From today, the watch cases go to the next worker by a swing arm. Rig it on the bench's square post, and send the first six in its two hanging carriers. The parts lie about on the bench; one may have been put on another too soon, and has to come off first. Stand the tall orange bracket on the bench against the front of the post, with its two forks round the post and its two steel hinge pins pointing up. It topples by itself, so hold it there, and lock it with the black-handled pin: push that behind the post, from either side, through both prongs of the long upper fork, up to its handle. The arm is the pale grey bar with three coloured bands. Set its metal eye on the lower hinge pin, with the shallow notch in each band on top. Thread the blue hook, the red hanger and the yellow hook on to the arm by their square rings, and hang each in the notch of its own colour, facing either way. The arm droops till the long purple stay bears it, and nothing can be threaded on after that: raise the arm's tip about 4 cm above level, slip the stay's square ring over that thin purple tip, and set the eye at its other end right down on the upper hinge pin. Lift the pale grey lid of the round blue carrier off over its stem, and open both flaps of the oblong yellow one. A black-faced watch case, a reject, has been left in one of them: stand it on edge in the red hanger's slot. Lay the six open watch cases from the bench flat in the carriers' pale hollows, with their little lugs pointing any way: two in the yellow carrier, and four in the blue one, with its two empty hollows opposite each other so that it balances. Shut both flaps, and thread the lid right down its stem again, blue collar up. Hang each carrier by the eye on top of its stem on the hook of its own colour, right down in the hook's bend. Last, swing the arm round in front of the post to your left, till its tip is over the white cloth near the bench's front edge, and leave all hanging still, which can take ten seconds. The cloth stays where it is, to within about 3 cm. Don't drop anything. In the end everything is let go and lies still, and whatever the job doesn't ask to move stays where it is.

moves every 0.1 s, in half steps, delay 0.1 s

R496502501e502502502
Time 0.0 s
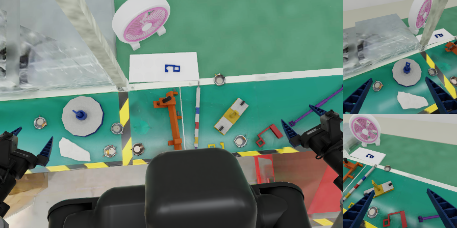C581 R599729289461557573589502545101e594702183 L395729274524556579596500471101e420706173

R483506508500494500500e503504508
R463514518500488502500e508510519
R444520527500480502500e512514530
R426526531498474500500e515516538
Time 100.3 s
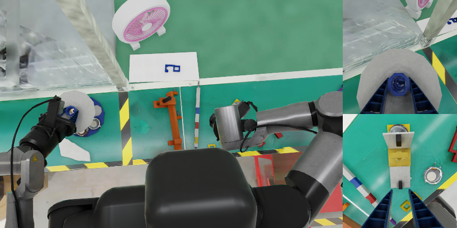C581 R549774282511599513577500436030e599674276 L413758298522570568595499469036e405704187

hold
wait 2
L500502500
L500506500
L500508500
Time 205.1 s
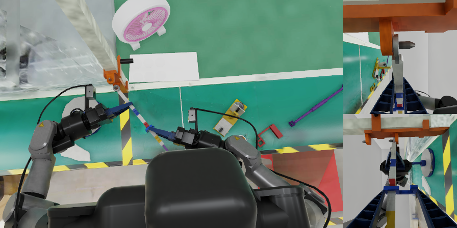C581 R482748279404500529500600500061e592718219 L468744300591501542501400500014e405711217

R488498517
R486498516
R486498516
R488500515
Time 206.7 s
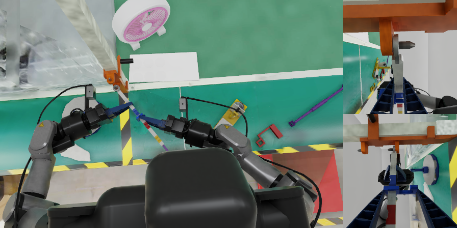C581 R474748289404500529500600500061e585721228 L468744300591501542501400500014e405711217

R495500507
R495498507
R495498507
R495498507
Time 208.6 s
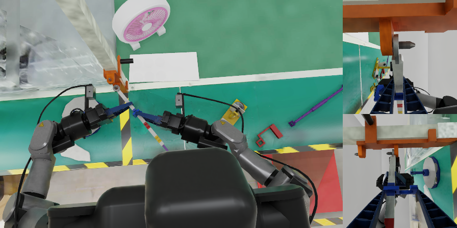C581 R471749292404500529500600500062e583721231 L468744300591501542501400500014e405711217

R500498502502500500516
hold
hold
hold
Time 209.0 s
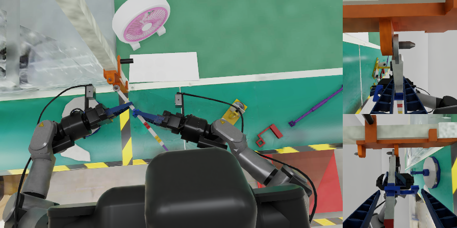C581 R471749292404500528500600501079e583721231 L468744300591501542501400500014e405711217

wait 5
R521498495e517494492
R559496483e543484477
R569498481e550480472
R538502489e528488483
R509500495
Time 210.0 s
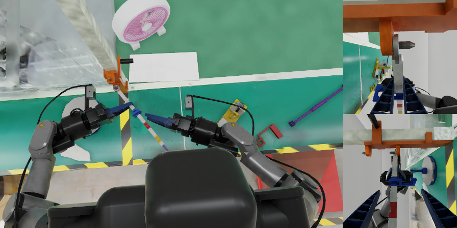C581 R480748290404500529500600501079e589719228 L468744300591501542501400500014e405711217

hold
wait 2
R494500501498498500508
R488500502498498500508
R485502506500500500505
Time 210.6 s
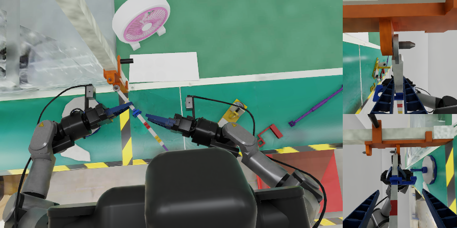C581 R479748289404500528500600501084e589719228 L468744300591501542501400500014e405711217

R483504506
R483502506
R485502504
R487502504
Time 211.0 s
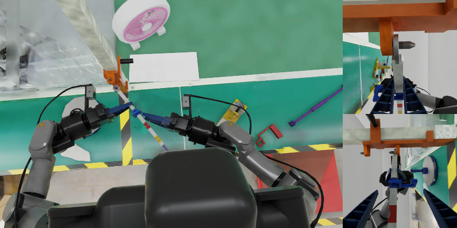C581 R477748290404500528500600501087e587720230 L468744300591501542501400500014e405711217

R489502505
R489500505
R490502503
R490502503
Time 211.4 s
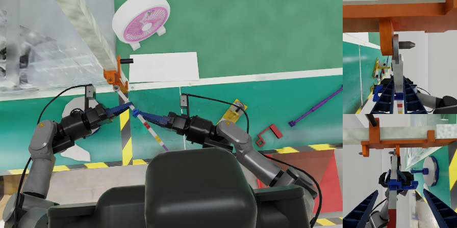C581 R475748291404500528500600501087e586720230 L468744300591501542501400500014e405711217

R492502503
R492500503
R492502503
R492502503
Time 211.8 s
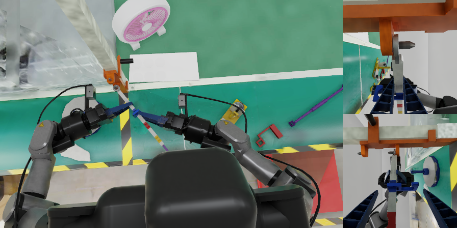C581 R473748291404500528500600501087e585721231 L468744300591501542501400500014e405711217

R492502503
R490502503
R490502503
R491500505
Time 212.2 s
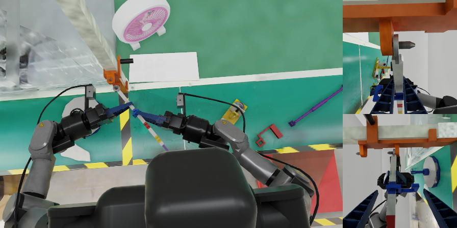C581 R472748292404500528500600501087e584721232 L468744300591501542501400500014e405711217

R494500503
R496502501500500500460
R498502502500500500460
R498500502500500500460
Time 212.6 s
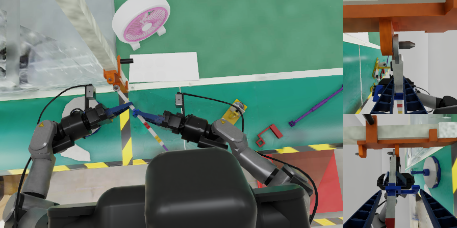C581 R471748292404500528500600500067e583721232 L468744300591501542501400500014e405711217

R498500500500500500460
R498500500500500500460
R498500502500500500460
hold
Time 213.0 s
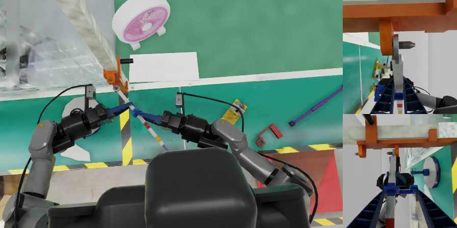C581 R471749292404500528500600501061e583721232 L468744300591501542501400500014e405711217

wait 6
R502502498
R502504498
R502504498500500500520
R502502500500500500520
R502500500500500500516
hold
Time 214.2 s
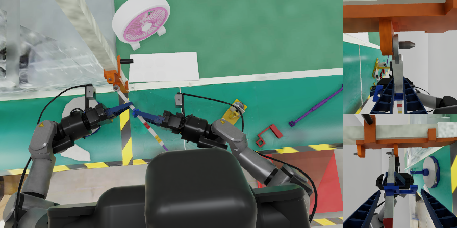C581 R471749292404500528500600500078e583721232 L468744300591501542501400500014e405711217

hold
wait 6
R521498495e515496492
R556492485e543484477
R567494482e548482472
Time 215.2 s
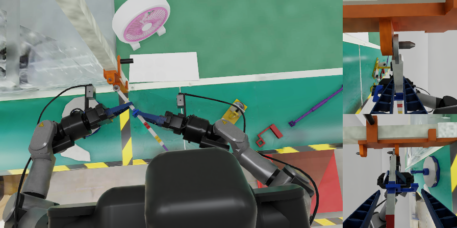C581 R474748291404499528500600501079e584721231 L468744300591501542501400500014e405711217

R538500489e526490483
R508500497
hold
hold
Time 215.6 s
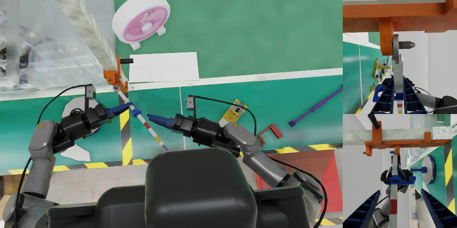C581 R481748289404500528500600500079e590719228 L468744300591501542501400500014e405711217

hold
R492500501502500500508
R485502504502500500509
R481502506500500500505
R483502504
R484502502
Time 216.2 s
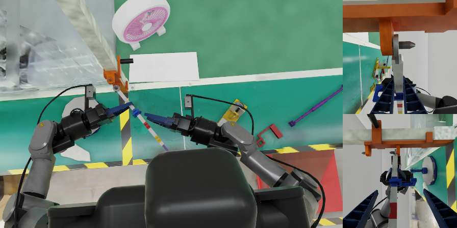C581 R478748290404500528500600501087e588719229 L468744300591501542501400500014e405711217

R485504504
R485502504
R488502502
R490502501
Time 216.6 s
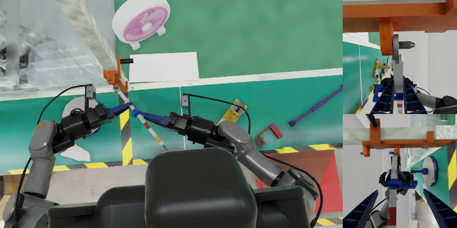C581 R476748291404500528500600501087e586720230 L468744300591501542501400500014e405711217

R490502503
R490502503
R490502503
R492502501
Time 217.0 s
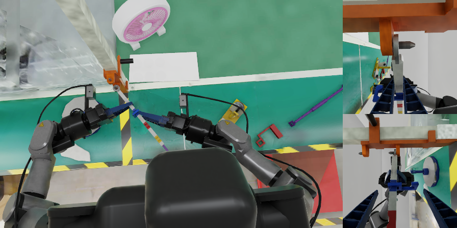C581 R474748291404500528500600501087e585720231 L468744300591501542501400500014e405711217

R492502501
R490502501
R490502503
R490502503
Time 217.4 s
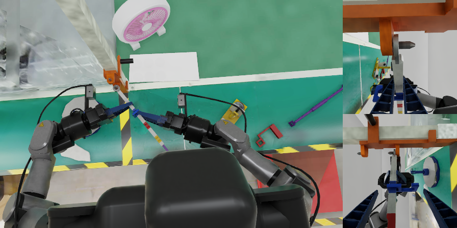C581 R473748292404500528500600501087e584721231 L468744300591501542501400500014e405711217

R492502503
R492502501
R492502501
R494502499500500500460
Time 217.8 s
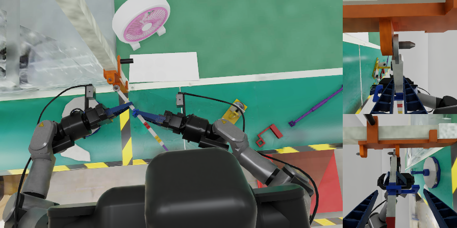C581 R471748292404500528500600501087e583721232 L468744300591501542501400500014e405711217

R498502500500500500460
R498502500500500500460
R498502500500500500460
R498504500500500500460
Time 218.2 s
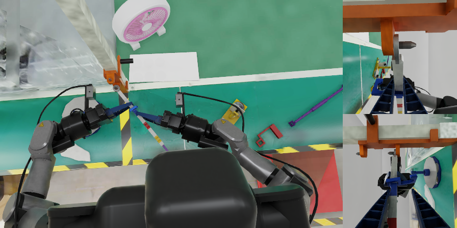C581 R471747292404499528499600501035e583721232 L467745300591502542502400501014e405711217

R502510500498500498473 L502494500
R504516501499502496487 L504492501
R504516501499502496487 L504492501
R504518501499502496487 L504492501
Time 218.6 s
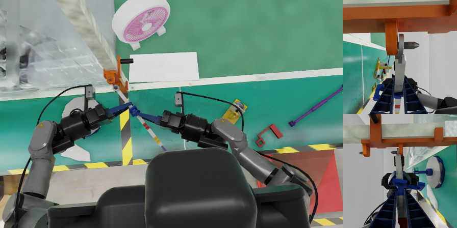C581 R470746292404497527498600502014e583721232 L467745300590502543502400501014e405711217

R504518502 L504492501
R504518502 L504492501
R504518501 L504492501
R504518501 L504492501
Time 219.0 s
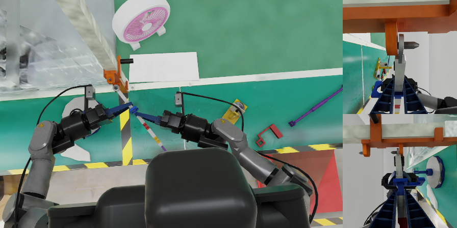C581 R470746292404497527498600502014e583721232 L467745300590502543502400501014e405711217

R504518502 L504492501
R504518502 L504494501
R504518501 L504494501
R504518501 L504494499
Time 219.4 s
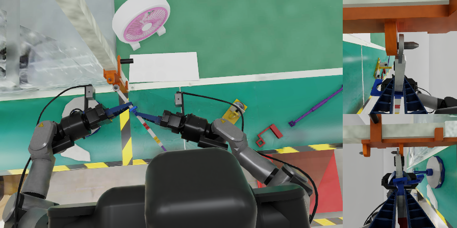C581 R470746292404497527498600502014e583721232 L467745301590502543502400501014e405711217

R504518501 L504494499
R504518501 L504494499
R504518501 L504494499
R504518501 L504494499
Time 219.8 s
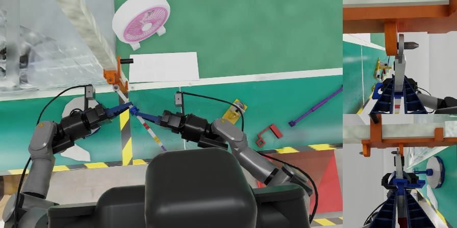C581 R470746292404497527498600502014e583721232 L467745301590502543502400501014e405711217

R504518501 L504494499
R504518501 L504494499
R504518501 L504494499
R504518501 L504494499
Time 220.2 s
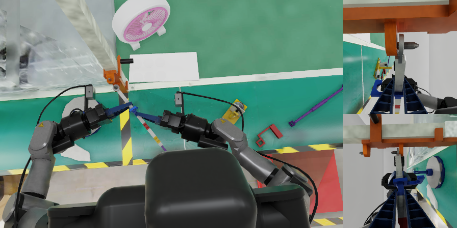C581 R470746292404497527498600502014e583721232 L467745301590502543502400501014e405711217

R504518501 L504494499
R504518501 L504494499
R504518501 L504494499
R504518501 L504494499
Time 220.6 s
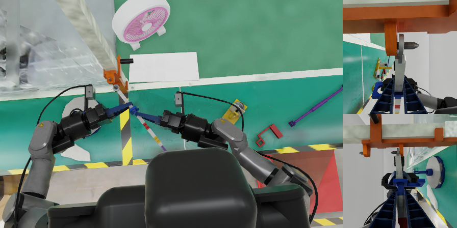C581 R470746292404497527498600502014e583721232 L467745301590502543502400501014e405711217

R504518501 L504494499
R504518501 L504494499
R504518501 L504494499
R504518501 L504494499
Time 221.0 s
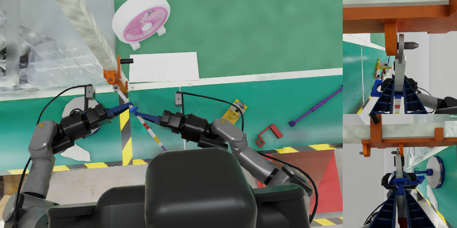C581 R470746292404497527498600502014e583721232 L467745301590502543502400501014e405711217

R504518501 L504494499
R504518501 L504494499
R504518501 L504494499
R504518501 L504494499
R504518501 L504494499
R504518501 L504494499
R504518501 L504494499
R504518501 L504494499
R504518501 L504494499
R504518501 L504494499
R502520500 L504494499
R500524500 L504494499
R500526500 L504494499
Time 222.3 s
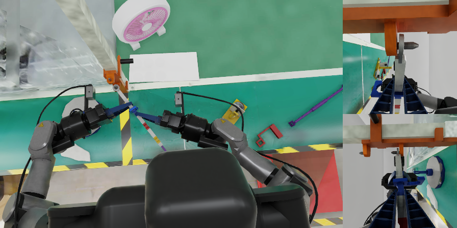C581 R470746292404497527498600502014e583721232 L467745301590502543502400501014e405711217

R500528500497502496490 L504494499
R500526500497502496520 L504492499
R500526500497502496520 L504492499
R502522500497502496514 L504492499
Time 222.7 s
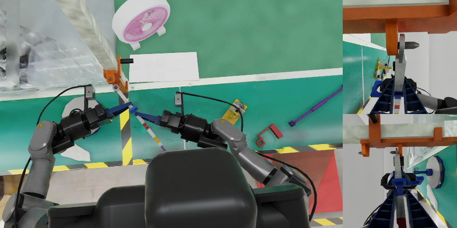C581 R470747292404497527497600501026e582722232 L467745301590502543502400501014e405711217

R500514498 L504498499
R500514498
R500514498
R500514498
R500514498
R500514498
R500514498
R500514498
R500514498
R500514498
R500514498
R500514498
R521512495e514496488
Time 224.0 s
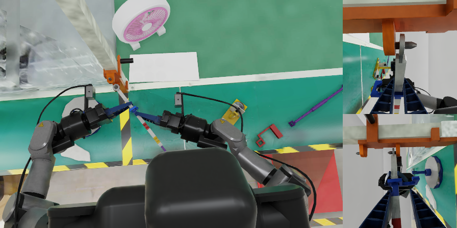C581 R470748292404498528498600501034e582722232 L467745301590502543501400501014e405711217

R559506483e540488469
R571508481e549484464
R542510489e527490477 L496504501
R509500495 L496506499
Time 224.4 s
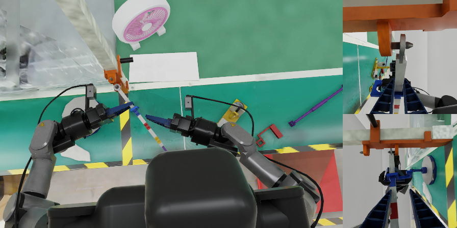C581 R480749289404500528499600500034e587720228 L468743300591500542500400500015e405711217

L496506499
L496506499
L498506500
L498506500
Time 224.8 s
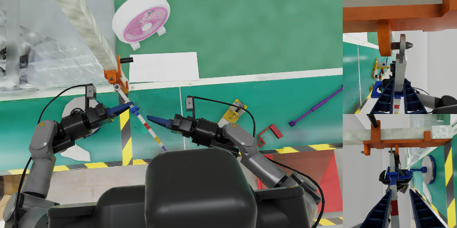C581 R480749289404499528499600500034e588720227 L468744300591500542500400500015e405711217

L498506500
L498506500
L498506500
L498504500
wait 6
R500500500500500500540 L500500500496500498490
R500500500500500500540 L500500500494500497490
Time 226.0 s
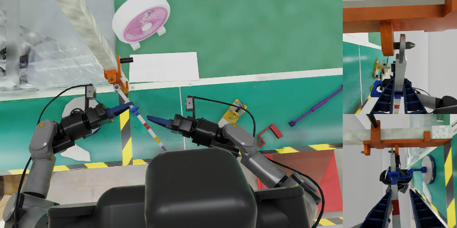C581 R480749289404499528499600500047e588720227 L468744301591501542501400501014e405711217

R500500500500500500534 L502498500492500497490
R500500500500500500515 L502498500492500497490
R500500500500500500505 L502498498493500495490
L502498498493500495490
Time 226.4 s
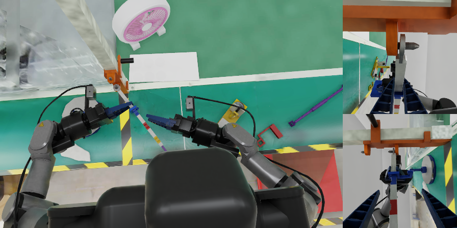C581 R480749289404499528499600500081e588720227 L468744301591501542499400506014e405711217

hold
hold
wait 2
R489498505
R481498510
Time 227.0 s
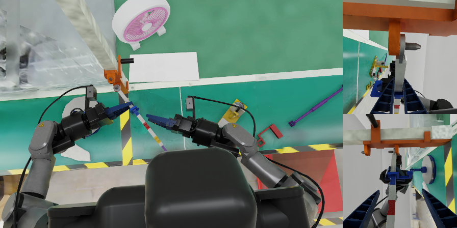C581 R480749289404499528499600500081e588720227 L468744300591501542497400509014e404711217

R478500513
R480502512500502500500
R483502510
R483502508
